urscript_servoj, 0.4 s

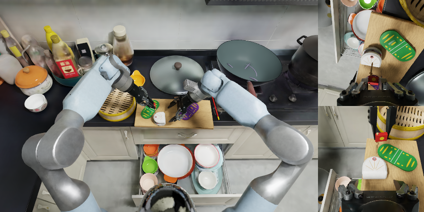R joints -103 -62 72 77 84 -15 -65, 528 -35 71, -2 57 -82, 100 4 0, 82. L joints 90 76 -49 -69 71 -17 -76, 535 43 142, 0 -59 -81, 98 16 -12, 25. Camera 2 18 891, 58 0 -82, 0 -100 0
servoj([-1.7935, -1.0801, 1.2577, 1.3454, 1.4586, -0.2580, -1.1377]) # right
rq_move(54) # right
servoj([1.5729, 1.3330, -0.8548, -1.2116, 1.2434, -0.2977, -1.3239]) # left
rq_move(194) # left

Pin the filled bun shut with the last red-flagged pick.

servoj([1.6036, 1.3025, -0.9358, -1.2163, 1.3013, -0.3383, -1.3031]) # left
rq_move(255) # left
